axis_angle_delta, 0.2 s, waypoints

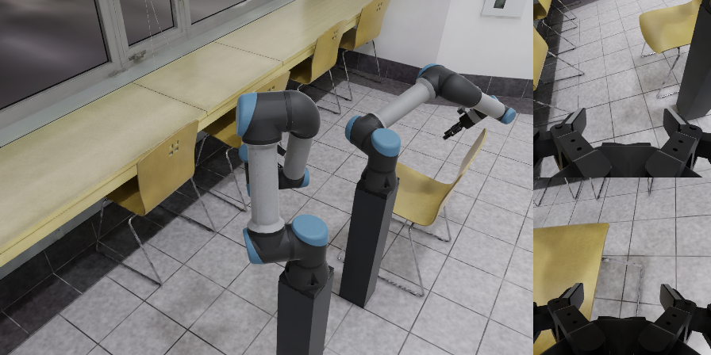R -90 -1022 -107, 59 29 -75, 13 -95 -27, 85. L 338 -36 122, 4 -73 -69, -95 18 -24, 85. Camera -466 1230 1249, 44 -65 -62, -83 -56 0

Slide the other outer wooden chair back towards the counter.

right position: -13.6 0.4 1.0; rotation: -0.90 -0.36 -0.24 12.7; gripper: 8.5
left position: 0.1 0.0 0.1; rotation: -0.61 -0.78 -0.15 0.3; gripper: 8.5
